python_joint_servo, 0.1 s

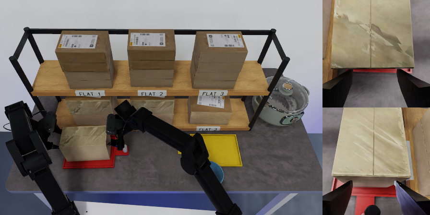R joints 51 135 125 -45 -22 -40, 331 192 114, 2 65 -76, 99 7 9, 65. L joints 35 104 87 -80 29 123, 308 407 115, 12 -47 -87, -99 -8 -9, 65. Camera -246 -16 1084, 61 -1 -79, 2 -100 2
right.servo_j([0.894, 2.357, 2.188, -0.778, -0.377, -0.696])
right.gripper.move(0.065)
left.servo_j([0.607, 1.813, 1.516, -1.392, 0.509, 2.149])
left.gripper.move(0.065)

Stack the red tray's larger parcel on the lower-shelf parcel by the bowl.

right.servo_j([0.919, 2.357, 2.191, -0.710, -0.455, -0.695])
right.gripper.move(0.066)
left.servo_j([0.584, 1.816, 1.513, -1.450, 0.636, 2.147])
left.gripper.move(0.066)
